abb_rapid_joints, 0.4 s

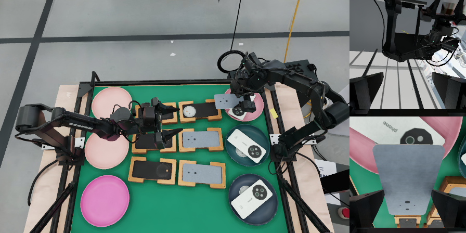R joints -61 87 57 -50 -23 -62, 220 -264 103, -3 42 -91, -100 -7 0, 73. L joints 7 92 43 54 -1 -6, 54 -8 264, 12 -99 7, 99 11 -11, 78. Camera -274 -6 989, 42 1 -91, -1 -100 -2
T_ROB_R: MoveAbsJ [-60.5,86.7,57.3,-49.8,-22.6,-62.0], vmax, fine, tool0;
T_ROB_R: g_MoveTo 73.2;
T_ROB_L: MoveAbsJ [6.9,91.9,42.5,53.8,-0.6,-6.0], vmax, fine, tool0;
T_ROB_L: g_MoveTo 78.2;

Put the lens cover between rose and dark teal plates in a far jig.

T_ROB_R: g_MoveTo 32.5;
T_ROB_L: MoveAbsJ [5.3,97.6,39.8,78.9,4.3,-3.3], vmax, fine, tool0;
T_ROB_L: g_MoveTo 79.3;
